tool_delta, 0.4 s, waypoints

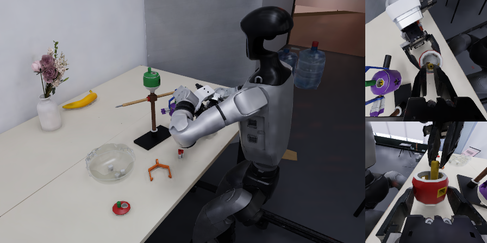R 87 650 1039, -42 25 -87, -91 -14 40, 60. L 77 600 1020, 42 74 53, 58 23 -78, 12. Camera 718, 0 52 85, 100 0 0

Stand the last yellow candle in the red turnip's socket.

R500500500500500500485 L499498500500507500488
